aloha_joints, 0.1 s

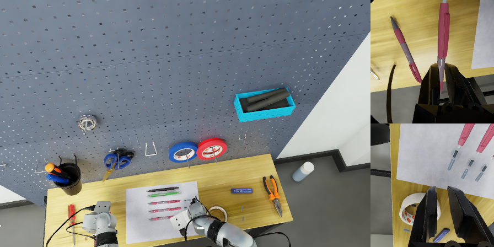R joints -57 -28 72 17 -23 34 55, 273 -92 49, 11 -1 -99, 93 37 10, 15. L joints -38 15 15 31 69 75 -75, 235 240 52, -1 -1 -100, -7 -100 1, 9. Camera 73 -33 1132, 49 -3 -87, -5 -100 1
[-0.663, 0.259, 0.253, 0.538, 1.199, 1.313, -1.312, 0.11, -0.989, -0.493, 1.265, 0.296, -0.398, 0.600, 0.961, 0.18]

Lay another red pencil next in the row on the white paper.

[-0.601, 0.245, 0.025, 0.377, 1.328, 1.345, -1.509, 0.00, -1.013, -0.575, 1.314, 0.271, -0.421, 0.415, 0.960, 0.18]
